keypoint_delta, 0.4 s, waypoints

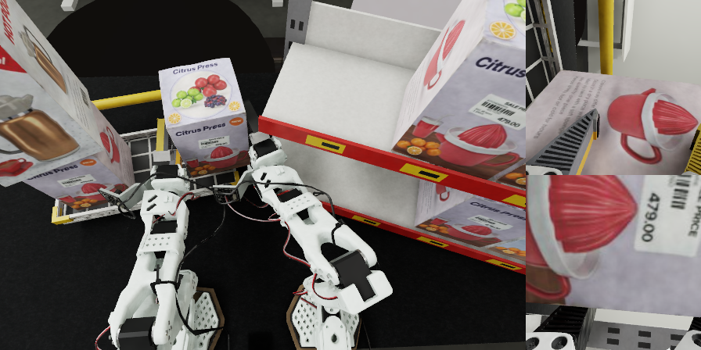R -24 407 281, -43 14 89, -6 -99 12, 58. L -143 412 249, -7 15 99, 0 -99 15, 58. Camera 563, 0 91 42, 100 0 0

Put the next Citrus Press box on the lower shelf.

R491495495500497502500496499 L510494501500493501500502502
